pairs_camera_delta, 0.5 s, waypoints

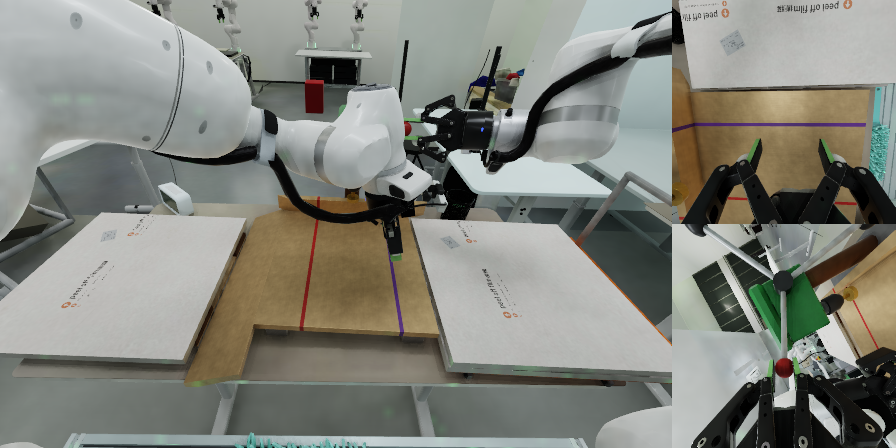R 154 -206 619, -93 -14 35, -5 97 26, 33. L 128 53 649, 22 77 59, -3 61 -79, 82. Camera 576, 3 -79 -62

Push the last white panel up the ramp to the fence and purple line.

R: grip=-33 | L: position x=-201 y=-1 z=+1 rotation rx=+0.1 ry=+0.3 rz=-0.2
